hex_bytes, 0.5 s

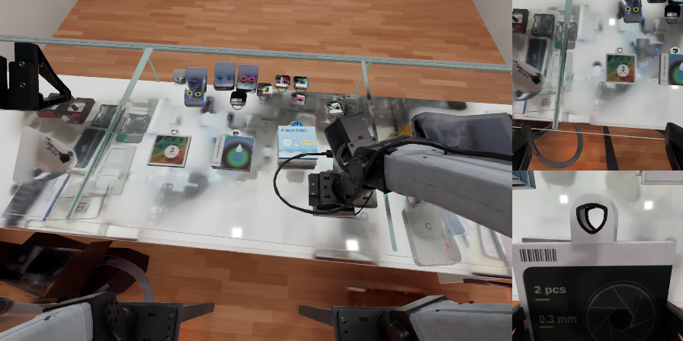R 178 539 207, 1 99 16, 100 0 -4, 89. L -294 229 228, -1 87 50, 100 2 -1, 98. Camera 559, 0 89 46, 100 0 0

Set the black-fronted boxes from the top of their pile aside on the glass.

81E7F67CB811838805000800800800800800800000
